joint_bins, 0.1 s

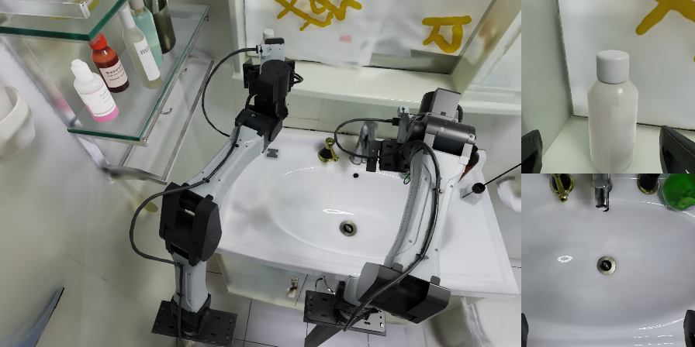R joints -12 77 99 -84 -6 -12, 256 -300 313, 46 -11 -88, -22 -98 1, 98. L joints -19 108 104 4 -33 0, 527 -27 414, 100 2 -1, 2 -100 0, 76. Camera -144 29 881, 57 -3 -82, -7 -100 -1

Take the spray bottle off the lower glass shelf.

128 128 128 128 128 128 255 124 119 127 118 117 128 198
